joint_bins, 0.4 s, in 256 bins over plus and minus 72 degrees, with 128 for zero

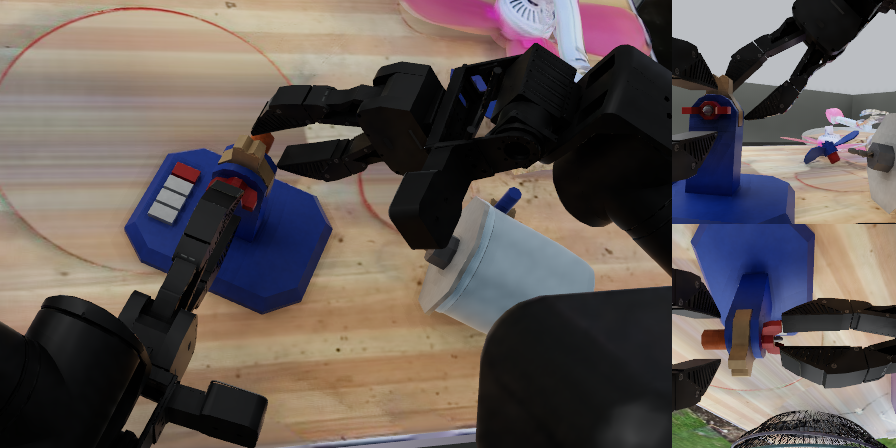R joints -35 -35 41 -100 38 -17 61, 508 14 126, 37 61 -71, 37 61 71, 40. L joints 85 144 29 -126 30 42 78, 444 71 111, 87 -50 0, -3 -5 -100, 40. Camera 4 201 850, 48 -26 -84, -16 -96 21

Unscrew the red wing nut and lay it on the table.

127 131 130 134 130 126 125 21 133 124 135 130 121 131 121 16
